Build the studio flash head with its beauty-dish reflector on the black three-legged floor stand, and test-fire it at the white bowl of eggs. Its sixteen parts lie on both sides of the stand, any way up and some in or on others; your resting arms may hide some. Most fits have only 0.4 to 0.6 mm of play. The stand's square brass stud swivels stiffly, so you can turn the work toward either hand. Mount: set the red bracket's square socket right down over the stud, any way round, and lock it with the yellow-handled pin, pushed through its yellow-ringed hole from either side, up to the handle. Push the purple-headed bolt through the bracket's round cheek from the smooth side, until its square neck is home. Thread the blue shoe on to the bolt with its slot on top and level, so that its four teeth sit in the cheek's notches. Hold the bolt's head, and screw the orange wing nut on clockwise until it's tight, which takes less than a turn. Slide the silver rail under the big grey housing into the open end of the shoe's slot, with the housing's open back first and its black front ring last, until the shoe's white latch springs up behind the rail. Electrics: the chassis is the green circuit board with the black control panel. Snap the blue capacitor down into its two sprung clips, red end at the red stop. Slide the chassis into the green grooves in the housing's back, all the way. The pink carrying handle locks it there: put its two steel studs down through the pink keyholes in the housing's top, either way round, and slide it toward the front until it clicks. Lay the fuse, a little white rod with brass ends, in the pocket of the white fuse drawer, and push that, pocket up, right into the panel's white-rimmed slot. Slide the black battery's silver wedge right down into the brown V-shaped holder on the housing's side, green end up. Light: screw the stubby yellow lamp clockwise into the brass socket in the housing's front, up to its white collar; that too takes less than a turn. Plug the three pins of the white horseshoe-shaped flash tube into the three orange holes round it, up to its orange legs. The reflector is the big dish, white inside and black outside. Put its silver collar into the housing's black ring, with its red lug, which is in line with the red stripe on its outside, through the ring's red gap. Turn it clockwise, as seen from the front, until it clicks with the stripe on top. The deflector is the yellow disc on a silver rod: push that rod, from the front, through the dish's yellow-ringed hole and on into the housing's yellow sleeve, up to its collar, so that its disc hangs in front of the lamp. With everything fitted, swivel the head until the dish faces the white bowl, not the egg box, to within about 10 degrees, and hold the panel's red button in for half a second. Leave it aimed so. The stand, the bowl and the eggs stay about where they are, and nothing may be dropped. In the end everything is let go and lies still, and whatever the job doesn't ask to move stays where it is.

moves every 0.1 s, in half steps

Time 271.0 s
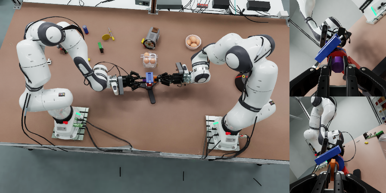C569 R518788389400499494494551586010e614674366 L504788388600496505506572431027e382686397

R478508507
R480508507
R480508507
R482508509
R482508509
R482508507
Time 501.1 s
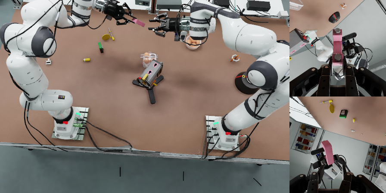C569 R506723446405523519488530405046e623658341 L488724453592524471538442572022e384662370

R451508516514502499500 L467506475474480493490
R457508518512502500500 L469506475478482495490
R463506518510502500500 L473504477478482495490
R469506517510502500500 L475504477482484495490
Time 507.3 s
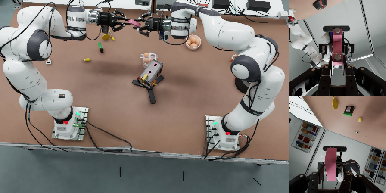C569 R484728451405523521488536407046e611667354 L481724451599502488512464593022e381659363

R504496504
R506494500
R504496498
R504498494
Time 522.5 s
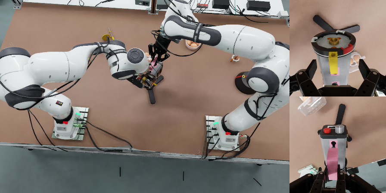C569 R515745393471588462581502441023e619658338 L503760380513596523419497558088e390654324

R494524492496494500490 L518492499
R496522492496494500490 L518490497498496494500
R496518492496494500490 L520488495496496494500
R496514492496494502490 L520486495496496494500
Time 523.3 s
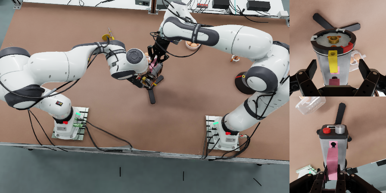C569 R514747393472588461582501443023e619658339 L504759381515596524419498558088e390654324

R500504498 L514492491496496498500
L508500494
L502504496
R500494500 L500506498
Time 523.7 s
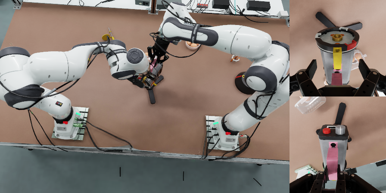C569 R514748392472587460583501444023e618659340 L506758380516596524418500557088e390654324

R500494500 L500506498
R500496500 L500504498
R498494500
R498494498
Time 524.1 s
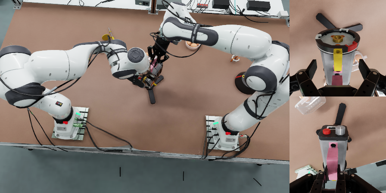C569 R514748393472587461583501444023e618659340 L506759380515596522418500557088e391654326

R498494498
R498496498
hold
hold
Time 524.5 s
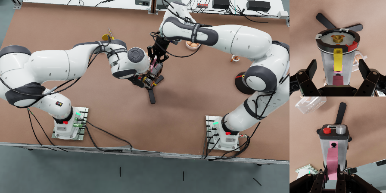C569 R514748393471587460582501443023e618659340 L506759380515596522418500557088e391654326

hold
L500504502
L500510504
L500514504
L502520506
L502524508
L504526508
L506528508
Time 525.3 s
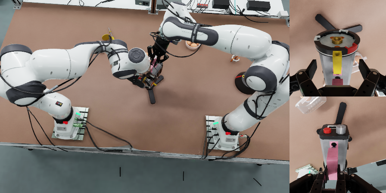C569 R514748393471587460582501443023e618659340 L505761380514597522418499557088e391654327

L508528510
L510524510
L510524510
L508524510
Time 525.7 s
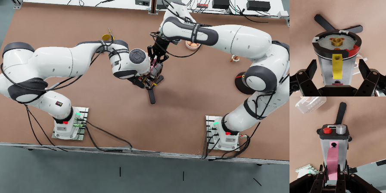C569 R514748393471587460582501443023e618659340 L506764381514597521418499557088e392654330

L508520510
L508518508
L506514508
L506510508
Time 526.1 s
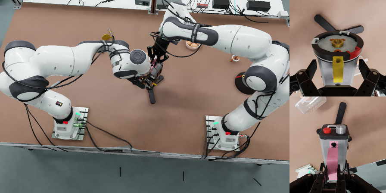C569 R514748393471587460582501443023e618659340 L506765381514597521418499557088e393654332

L506508508
L504508510
L502508508
L500508504
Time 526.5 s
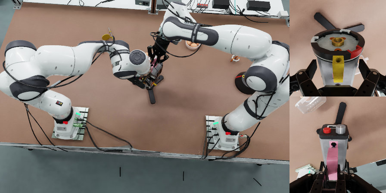C569 R514748392471587460582501443023e618658339 L507766382515596522418500557088e393654332

L500504502
hold
hold
hold
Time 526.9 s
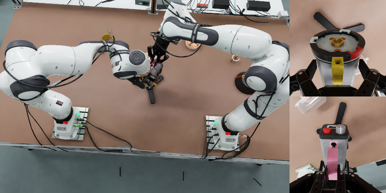C569 R514748392471587460582501443023e618658339 L507766382515596522418500557088e394654332

L500498500500500500460
L500498500500500500460
L500498500500500500460
L500498500500500500460
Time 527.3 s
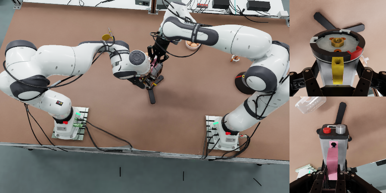C569 R514748392471587460582501443023e618658339 L507766382515596522418500557075e394654332

L500498500500500500460
L500498500500500500460
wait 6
L496508496498500502490
L492516494
L492516494
L488522490496500504490
L486528489494500506490
L483534487494500506490
L479538485492500506490
L477544483492500508490
L475548481490500508490
L475550481490500508490
L475550481490500508490
L475550481490500508490
L475550481490500508490
L475550481490500508490
L475550481490500508490
L475550481490500508490
L475550481490500508490
L475550481490500508490
R502504502 L475550481490500508490
R504506506 L475550481490500508490
R502506504 L475550481490500508490
R502506504 L475550481490500508490
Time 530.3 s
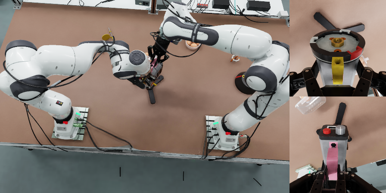C569 R514748393471587460582501443023e618659340 L507766382515596522418500557075e394654332

R500504502 L475550481490500508490
R500504502 L475550481490500508490
R500504502 L475550481490500508490
R500504502 L475550481490500508490
R500504502 L475550481490500508490
R500504502 L475550481490500508490
R500504502 L475550481490500508490
R498502504 L475550481490500508490
R498502504 L475550481490500508490
R498502504 L475550481490500508490
L475550481490500508490
L475550481490500508490
L475550481490500508490
L475550481490500508490
L475550481490500508490
L475550481490500508490
L475550481490500508490
L475550481490500508490
L475550481490500508490
L475550481490500508490
L475550481490500508490
L475550481490500508490
R498498498494500502490 L475550481490500508490
R498496498486498507490 L475550481490500508490
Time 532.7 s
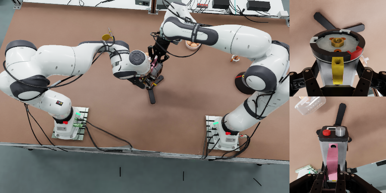C569 R514749393471587460582501443023e618659340 L507766382515596522418500557075e394654332

R498496500480498511490 L475550481490500508490
R502498504477498513490 L475550481490500508490
R502498508478498511490 L475550481490500508490
R500498506482500509490 L475550481490500508490
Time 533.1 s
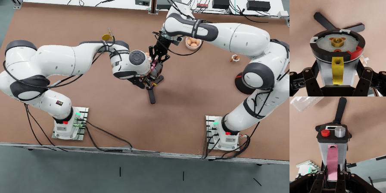C569 R515750394467582453582501443023e618660343 L507766382515596522418500557075e394654332

R498500502488500506490 L475550481490500508490
R496500500492498502490 L475550481490500508490
R498504498 L475550481490500508490
R498506496 L475550481490500508490
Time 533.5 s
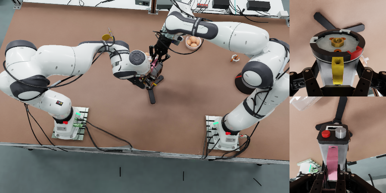C569 R515750394465580451582501443023e618660344 L507766382515596522418500557075e394654332

R502508504 L475550481490500508490
R506508512498498500490 L475550481490500508490
R509510514 L475550481490500508490
R509512518 L475550481490500508490
R506516510502500496490 L475550481490500508490
R502518504506500492490 L475550481490500508490
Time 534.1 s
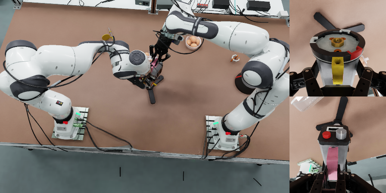C569 R515750395465580451583502444023e618660344 L507766382515596522418500557075e394654332

R500520498510500490490 L475550481490500508490
R496524494513500485490 L475550481490500508490
R496526490517500483490 L475550481490500508490
R496528488517502483490 L475550481490500508490
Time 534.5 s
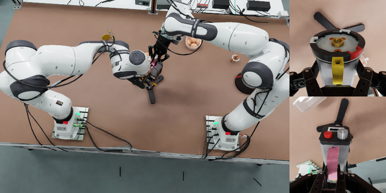C569 R514750395467583455583502445023e617660343 L507766382515596522418500557075e394654332

R500526488515502485490 L475550481490500508490
R506524490511504486490 L475550481490500508490
R512522492508504488490 L475550481490500508490
R514522491506504490490 L475550481490500508490
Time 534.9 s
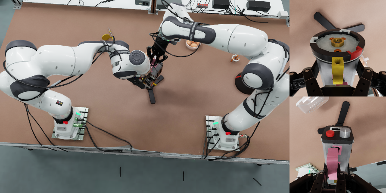C569 R512751394470586458583503445023e617660343 L507766382515596522418500557075e394654332

R514520491504504490490 L475550481490500508490
R514520491504504490490 L475550481490500508490
R514520491504504490490 L475550481490500508490
R514520491504504490490 L475550481490500508490
R514520491504502492490 L475550481490500508490
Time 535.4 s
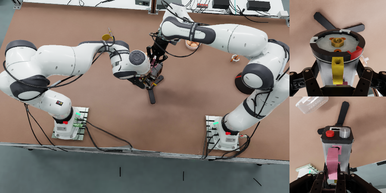C569 R512751394470586458583502444023e617660342 L507766382515596522418500557075e394654332

R514520491504502492490 L475550481490500508490
R514520491504502492490 L475550481490500508490
R516524493504502492490 L475550481490500508490
R518528493504502492490 L475550481490500508490
R521528487504506490490 L475550481490500508490
R523530479502512490490 L475550481490500508490
R515528475500506492490 L475550481490500508490
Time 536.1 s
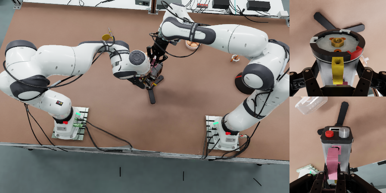C569 R512751394470586459582502443023e617660342 L507766382515596522418500557075e394654332

R505524470500498494490 L475550481490500508490
R497522484502490496490 L475550481490500508490
R492520498504486500490 L475550481490500508490
R503522514506492498490 L475550481490500508490
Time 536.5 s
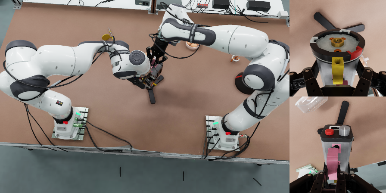C569 R512751393470586460583503444023e617659341 L507766382515596522418500557075e394654332

R515524529508500496490 L475550481490500508490
R527528523506508492490 L475550481490500508490
R539532512502514490490 L475550481490500508490
R538532494500508488490 L475550481490500508490
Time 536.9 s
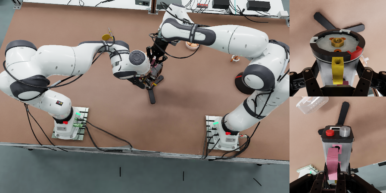C569 R512751394470587460582503443023e617659341 L507766382515596522418500557075e394654332

R535532475496500488490 L475550481490500508490
R523528473496490492490 L475550481490500508490
R513526469496484494490 L475550481490500508490
R509524470496482494490 L475550481490500508490
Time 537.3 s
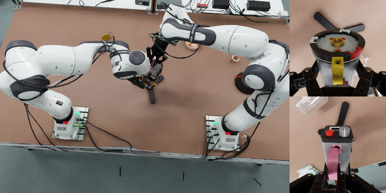C569 R512751393470587460582503444023e617659341 L507766382515596522418500557075e394654332

R507524480498488494490 L475550481490500508490
R508524490498494494490 L475550481490500508490
R508522502500498496490 L475550481490500508490
R506522508500500496490 L475550481490500508490
R506522510 L475550481490500508490
R512524508500502494490 L475550481490500508490
R518526507500502494490 L475550481490500508490
R518526507500502494490 L475550481490500508490
R518526507500502494490 L475550481490500508490
R518526507500502494490 L475550481490500508490
R518526507500502494490 L475550481490500508490
R518526507500502494490 L475550481490500508490
R518526507500502494490 L475550481490500508490
R518526507500502494490 L475550481490500508490
R518526507500502494490 L475550481490500508490
R518526507500502494490 L475550481490500508490
R520526509500502492490 L475550481490500508490
R522526509502504492490 L475550481490500508490
R528528501500508490490 L475550481490500508490
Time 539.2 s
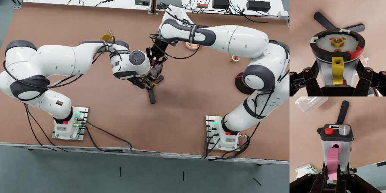C569 R512751392471587460583503445023e617659341 L507766382515596522418500557075e394654332

R532530491498512490490 L475550481490500508490
R519528485496506492490 L475550481490500508490
R507524480496498494490 L475550481490500508490
R498520496500492498490 L475550481490500508490
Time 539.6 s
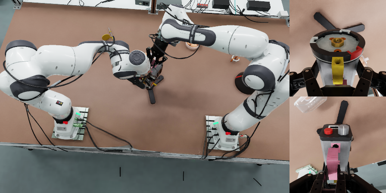C569 R512751392470587460582502443023e617659341 L507766382515596522418500557075e394654332

R488518512504488502490 L475550481490500508490
R501520528506494500490 L475550481490500508490
R514522543508502498490 L475550481490500508490
R531528533506510492490 L475550481490500508490
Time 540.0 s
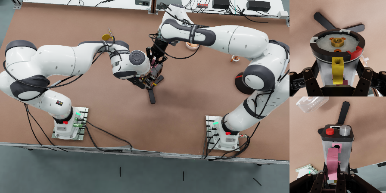C569 R512751393470587461583503444023e617659341 L507766382515596522418500557075e394654332

R547532520502514488490 L475550481490500508490
R544532490495506486490 L475550481490500508490
R541532464491498486490 L475550481490500508490
R522528461492488490490 L475550481490500508490
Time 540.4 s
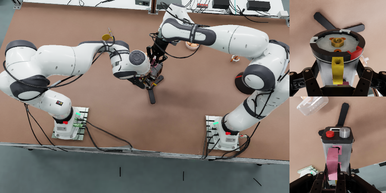C569 R512751394470587461582502442023e617659341 L507766382515596522418500557075e394654332

R508524458492484494490 L475550481490500508490
R502524460494482496490 L475550481490500508490
R501522478496488496490 L475550481490500508490
R502522496498494496490 L475550481490500508490
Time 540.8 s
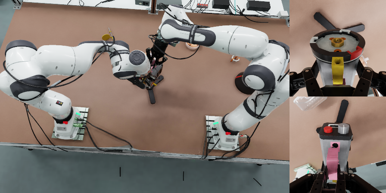C569 R512751391471587459584502445023e617659341 L507766382515596522418500557075e394654332

R504522508500500498490 L475550481490500508490
R505522514 L475550481490500508490
R503522518502502498490 L475550481490500508490
R509522518 L475550481490500508490
R515524515502504496490 L475550481490500508490
R519526515502504494490 L475550481490500508490
R519526515502504494490 L475550481490500508490
R519526515502504494490 L475550481490500508490
R519526515502504494490 L475550481490500508490
R519526515502504494490 L475550481490500508490
R519526515502504494490 L475550481490500508490
R519526515502504494490 L475550481490500508490
R519526515502504494490 L475550481490500508490
R519526515502504494490 L475550481490500508490
R519518515502504494490 L475550481490500508490
R519510513502504494490 L475550481490500508490
R519502513502504494490 L475550481490500508490
R519492513502504494490 L475550481490500508490
R519486513502504494490 L475550481490500508490
R519480513502504494490 L475550481490500508490
R519480513502504494490 L475550481490500508490
R518480511502504494490 L475550481490500508490
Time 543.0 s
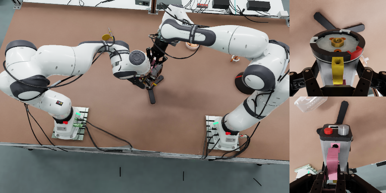C569 R512751392471587460583502445023e617659341 L507766382515596522418500557075e394654332

R516480507 L475550481490500508490
R516480505 L475550481490500508490
R514480505 L475550481490500508490
R514480505 L475550481490500508490
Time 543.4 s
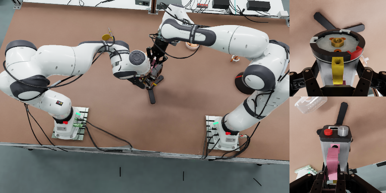C569 R513751393472587460583501444023e617659341 L507766382515596522418500557075e394654332

R512480504 L475550481490500508490
R508484502 L475550481490500508490
R504492500 L475550481490500508490
L475550481490500508490
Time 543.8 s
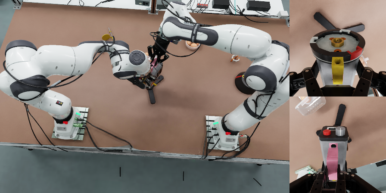C569 R514748393473588461582500443023e618659340 L507766382515596522418500557075e394654332

R500504498 L475550481490500508490
R498504498 L475550481490500508490
R498504498 L475550481490500508490
R498504500 L475550481490500508490
R498504500 L475550481490500508490
R498504500 L475550481490500508490
R498504500 L475550481490500508490
R498504500 L475550481490500508490
R498504500 L475550481490500508490
R498504500 L475550481490500508490
R498504500 L475550481490500508490
R498504500 L475550481490500508490
L475550481490500508490
L475550481490500508490
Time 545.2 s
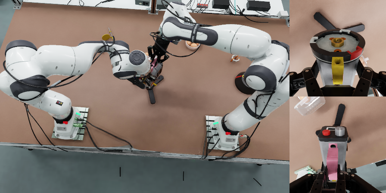C569 R514749393473588460582500443023e618659340 L507766382515596522418500557075e394654332

L475550481490500508490
L475550481490500508490
L475550481490500508490
R498498500498498502490 L475550481490500508490
L475550481490500508490
L475550481490500508490
L475550481490500508490
L475550481490500508490
L475550481490500508490
L475550481490500508490
L475550481490500508490
L475550481490500508490
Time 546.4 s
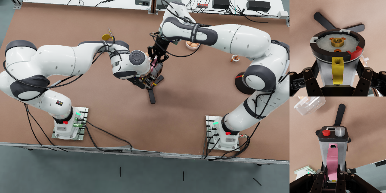C569 R514749393473588460583500444023e618659341 L507766382515596522418500557075e394654332

L475550481490500508490
L475550481490500508490
L475550481490500508490
L475550481490500508490
